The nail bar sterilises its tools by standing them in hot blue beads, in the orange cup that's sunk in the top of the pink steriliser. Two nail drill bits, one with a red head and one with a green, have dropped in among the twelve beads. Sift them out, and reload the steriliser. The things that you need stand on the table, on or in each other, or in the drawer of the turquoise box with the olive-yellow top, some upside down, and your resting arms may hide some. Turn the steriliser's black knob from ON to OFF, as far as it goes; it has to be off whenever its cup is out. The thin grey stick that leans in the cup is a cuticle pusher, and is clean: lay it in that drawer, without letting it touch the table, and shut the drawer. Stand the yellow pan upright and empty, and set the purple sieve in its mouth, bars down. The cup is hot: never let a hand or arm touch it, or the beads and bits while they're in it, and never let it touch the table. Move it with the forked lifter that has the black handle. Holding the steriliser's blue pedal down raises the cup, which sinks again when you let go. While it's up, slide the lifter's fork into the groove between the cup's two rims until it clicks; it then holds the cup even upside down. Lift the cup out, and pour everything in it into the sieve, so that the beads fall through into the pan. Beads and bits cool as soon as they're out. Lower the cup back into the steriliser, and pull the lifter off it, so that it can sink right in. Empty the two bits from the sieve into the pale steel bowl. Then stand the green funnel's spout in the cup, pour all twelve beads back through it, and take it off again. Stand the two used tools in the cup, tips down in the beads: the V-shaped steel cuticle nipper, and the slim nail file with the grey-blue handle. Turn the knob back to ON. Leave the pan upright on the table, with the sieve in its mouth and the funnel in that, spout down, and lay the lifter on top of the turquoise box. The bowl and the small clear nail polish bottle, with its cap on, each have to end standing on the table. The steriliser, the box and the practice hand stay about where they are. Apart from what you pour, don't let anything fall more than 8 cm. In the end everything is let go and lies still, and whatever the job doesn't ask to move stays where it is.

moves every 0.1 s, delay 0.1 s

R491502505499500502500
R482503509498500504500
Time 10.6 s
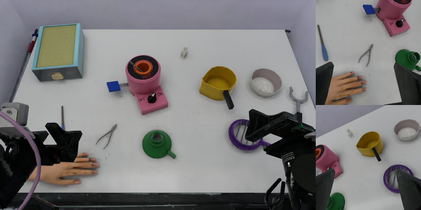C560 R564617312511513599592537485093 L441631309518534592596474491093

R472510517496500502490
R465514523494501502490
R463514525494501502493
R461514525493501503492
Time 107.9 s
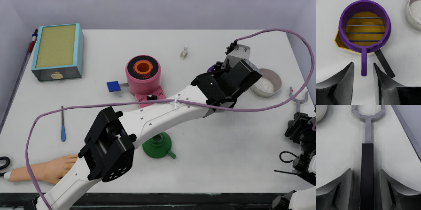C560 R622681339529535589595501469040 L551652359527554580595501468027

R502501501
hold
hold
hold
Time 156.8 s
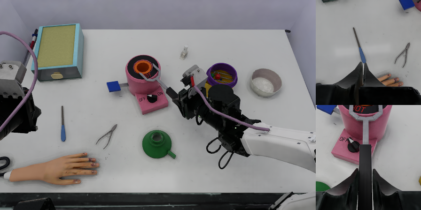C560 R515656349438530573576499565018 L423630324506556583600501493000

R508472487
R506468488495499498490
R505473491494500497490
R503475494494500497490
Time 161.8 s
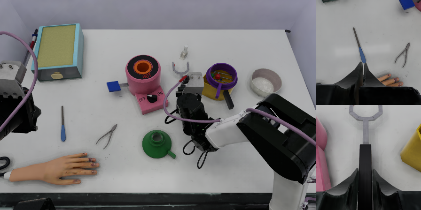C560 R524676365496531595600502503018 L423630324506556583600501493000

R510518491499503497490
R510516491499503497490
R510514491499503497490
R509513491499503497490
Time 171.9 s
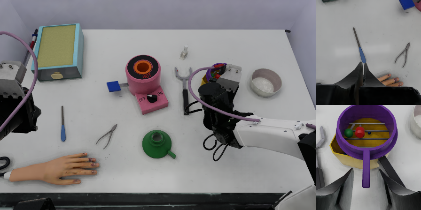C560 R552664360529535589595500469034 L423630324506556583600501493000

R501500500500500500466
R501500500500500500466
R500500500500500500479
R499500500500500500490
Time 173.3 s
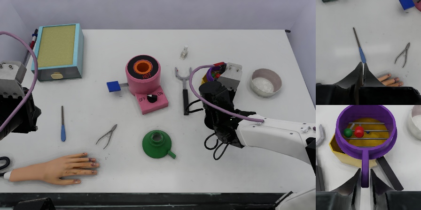C560 R552660359529536589595499469010 L423630324506556583600501493000

R500468502
R501481500
R500486500
R500485502
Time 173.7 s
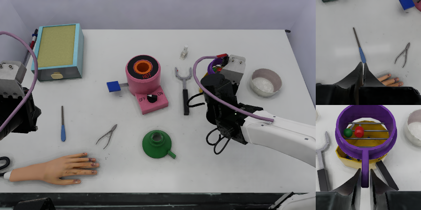C560 R552655359529537588595498470010 L423630324506556583600501493000

R499483503503501501490
R499482504504501502490
R498482504504501502490
R499485503504501501490
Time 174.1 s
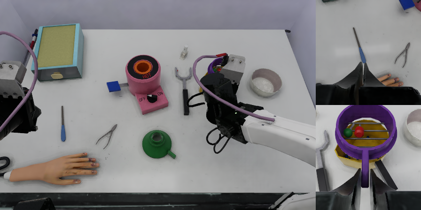C560 R552654359529537588595498470010 L423630324506556583600501493000

R500491502
R502498500
R503501500
R502501500
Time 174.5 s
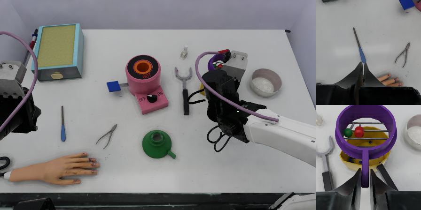C560 R551651360528535589595500470010 L423630324506556583600501493000

R502501500
R502501500
R501502500
hold
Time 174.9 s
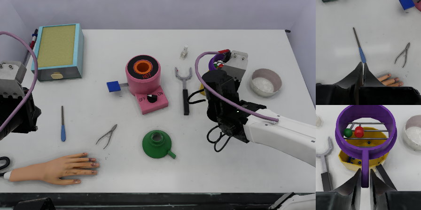C560 R552650360529534589595500469010 L423630324506556583600501493000

hold
R500502500
R500502500
R500502500
R499502500
R499502500
R500502500
R500502500
R500502500
R500502500
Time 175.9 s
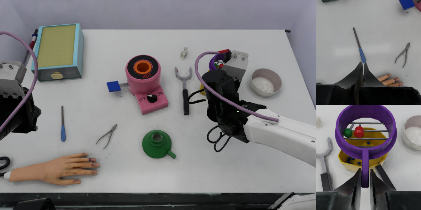C560 R552650360530534589595500469010 L423630324506556583600501493000

R500502500
R500502500
R500502500
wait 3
R503505497497503503490
R506508496495506506490
R512505498494511510490
R516500502494514514490
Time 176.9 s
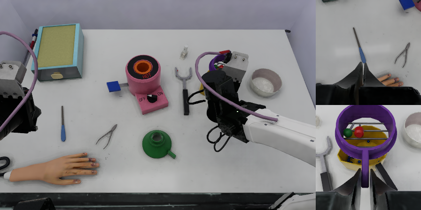C560 R552652359531536588594501467010 L423630324506556583600501493000

R520492507496518517490
R520490508496519519490
R519493507495519520490
R518496506494519521490
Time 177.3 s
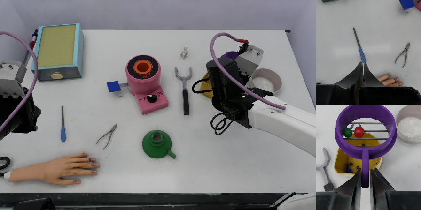C560 R558648363539542582586515451010 L423630324506556583600501493000

R518500505493519521490
R518502504493519521490
R517505503493519521490
R517507502493519521490
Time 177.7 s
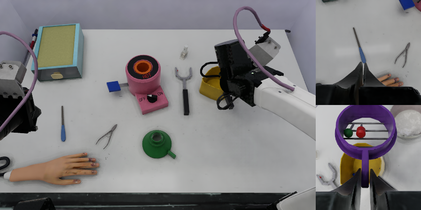C560 R563646367545550574573527437010 L423630324506556583600501493000

R517508503493519521490
R517509503494518520490
R512508500495514515490
R510507498495512513490
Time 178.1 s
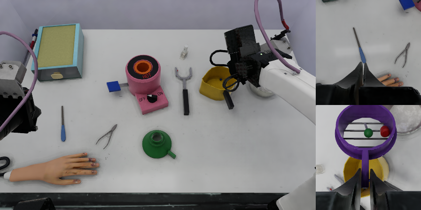C560 R569647371548561564554537424010 L423630324506556583600501493000

R507505498495510512490
R507503500496509511490
R509502499496509510490
R506502496496506508490
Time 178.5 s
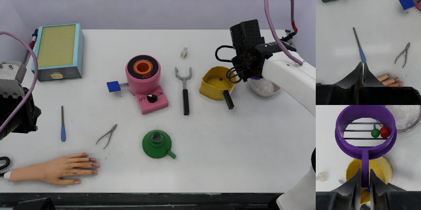C560 R572649373548567557541541418010 L423630324506556583600501493000

R505501497496505507490
R505500498497505506490
R506499500497505506490
R505500499497504505490
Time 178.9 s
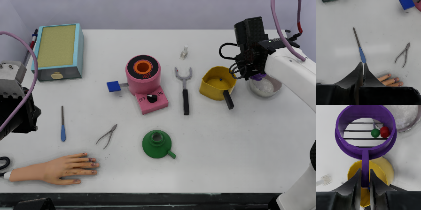C560 R574649374547570554533543416010 L423630324506556583600501493000

R503500497497503504490
R501500495497502503490
R500499495497501503490
R500499495497501502490
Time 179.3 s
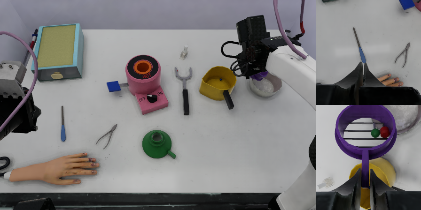C560 R575650375547571553531543415010 L423630324506556583600501493000

R500498495497501502490
R501499495497501502490
R501500496
R501502497
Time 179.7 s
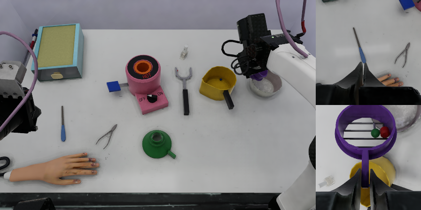C560 R575649374546572552529543414010 L423630324506556583600501493000

R500502498
hold
hold
hold
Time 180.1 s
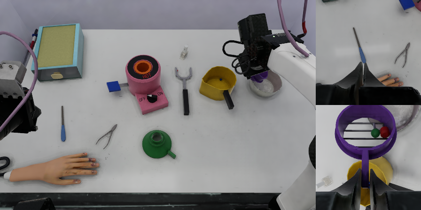C560 R575649373546573550529541413010 L423630324506556583600501493000

hold
R496498503502498505490
R492497505503496511490
R497493504506496518490
R503487503508496522490
R509482501510497525490
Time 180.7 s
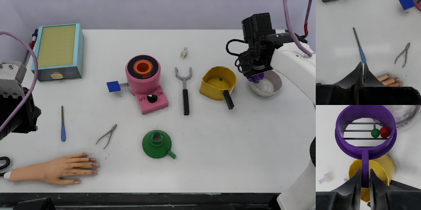C560 R575651374538578550525543414010 L423630324506556583600501493000

R509476499512497526490
R506474499513496527490
R504477499513495528490
R504480500514494528490
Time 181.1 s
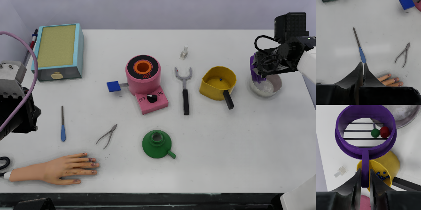C560 R582647372521581554511553416010 L423630324506556583600501493000

R504481501514494528490
R505485499514494528490
R505486499515494528490
R505488498515494528490
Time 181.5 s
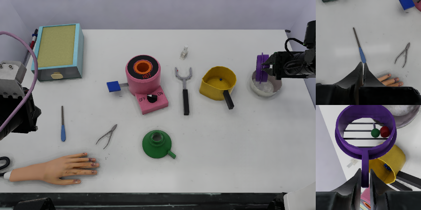C560 R588647371501580559496559420010 L423630324506556583600501493000

R505488497515495527490
R505485499515495526490
R505485499515494525490
R505487499515494525490
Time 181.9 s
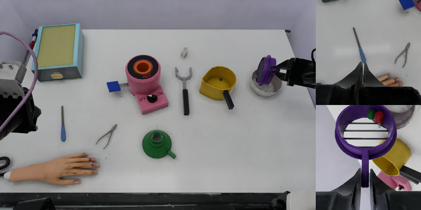C560 R595647369484574565479562425010 L423630324506556583600501493000

R505493499513494525490
R504499497512494525490
R503499497511493525490
R503497496512493524490
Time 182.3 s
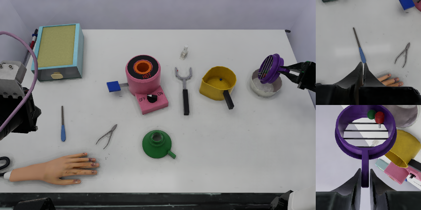C560 R601647368470564571465562430010 L423630324506556583600501493000

R503494496513494524490
R503494495513494523490
R503495494512494523490
R499493496511494518490
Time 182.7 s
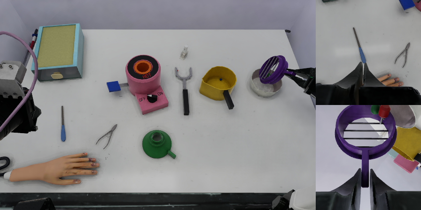C560 R606649368460552575452558434010 L423630324506556583600501493000

R497494495509494516490
R495495494509494514490
R495496493508494513490
R497499492507495513490
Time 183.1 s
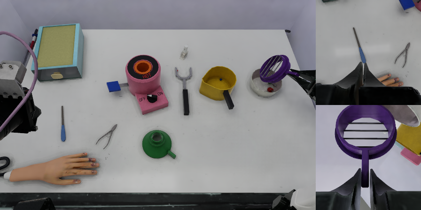C560 R608650368454544577446555436010 L423630324506556583600501493000

R495498493506495511490
R494498493506495510490
R494498493505495510490
R495500492505496510490
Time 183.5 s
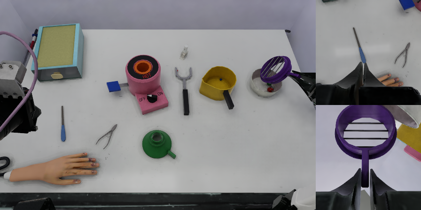C560 R610651367451539578442552437010 L423630324506556583600501493000

R494499492504496509490
R492497492504496507490
R491495493505495506490
R490494493505495505490
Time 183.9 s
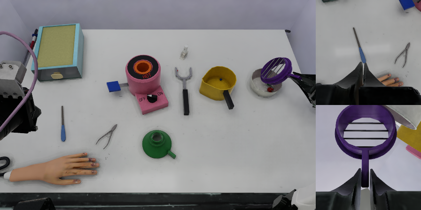C560 R611653367451538578440550438010 L423630324506556583600501493000

R490494493505495505490
R490495493504495505490
R491495494504495505490
R494494496504496503490
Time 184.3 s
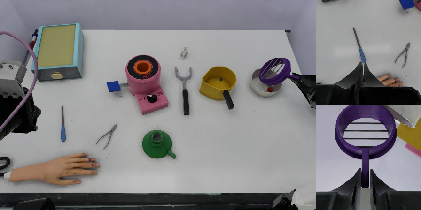C560 R610653366449536578440550438010 L423630324506556583600501493000

R496495497503497502490
R498498498
hold
hold
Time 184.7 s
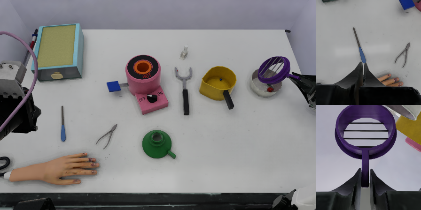C560 R609651365445532578440550437010 L423630324506556583600501493000

hold
R501502500
hold
hold
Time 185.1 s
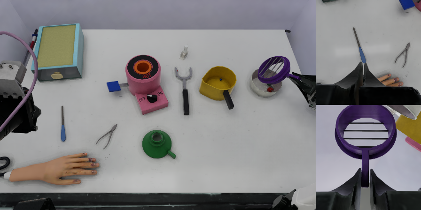C560 R609651365445531578440550437010 L423630324506556583600501493000

hold
hold
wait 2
R500493500
R499486499500500498490
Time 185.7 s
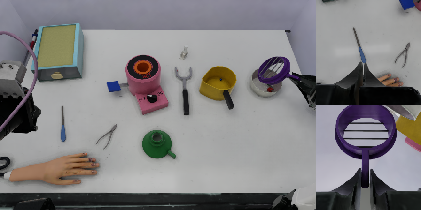C560 R609651365445531577441550437010 L423630324506556583600501493000

R498480493504499492490
R498473487509498484490
R498467479514498477490
R497467473516499474490
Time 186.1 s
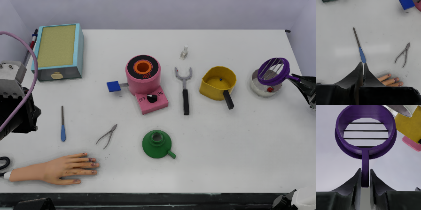C560 R608649363445532577444554437010 L423630324506556583600501493000

R495474469514499473490
R494481469513499473490
R494484470512499472490
R494485470511499472490
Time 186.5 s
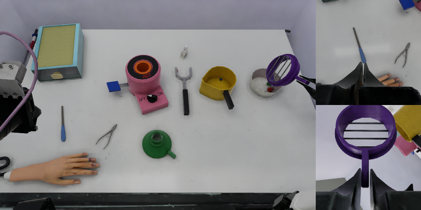C560 R607641355450532581457572446010 L423630324506556583600501493000

R495484470511499471490
R496484470511500471490
R497488470510500470490
R498491470510501470490
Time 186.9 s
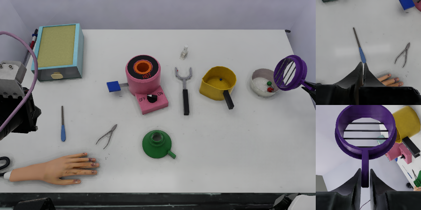C560 R605635345458533585481588457010 L423630324506556583600501493000

R501495472509501469490
R503499472508502469490
R506504473507503469490
R508508473507503469490
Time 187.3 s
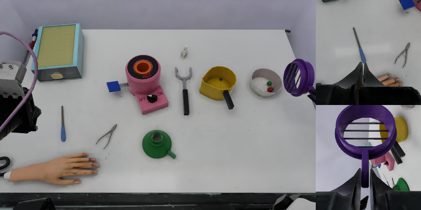C560 R605632337468533589505594467010 L423630324506556583600501493000

R511514474506504469490
R514517475505505468490
R516519477504505468490
R518519478503505466490
